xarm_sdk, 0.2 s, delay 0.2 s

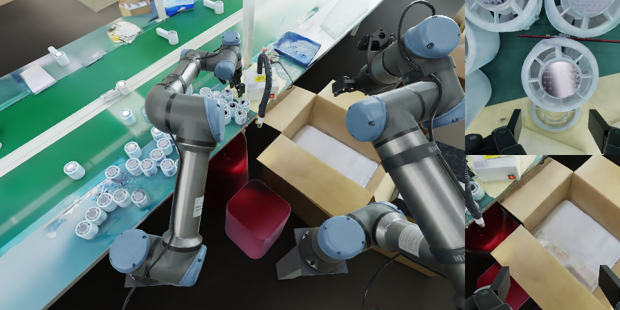R 375 -363 405, 45 0 -90, 0 -100 0, 87. L 772 -50 34, 4 -7 -100, 87 49 0, 69. Camera -144 19 954, 51 -3 -86, -6 -100 0
right.set_servo_cartesian([374.9, -363.4, 405.5, 179.9, -26.5, 0.1])
right.set_gripper_position(847)
left.set_servo_cartesian([772.1, -49.8, 34.2, -180.0, 4.9, 119.1])
left.set_gripper_position(671)

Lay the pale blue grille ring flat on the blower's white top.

left.set_servo_cartesian([772.9, -50.3, 29.9, -179.9, 4.9, 119.1])
left.set_gripper_position(670)
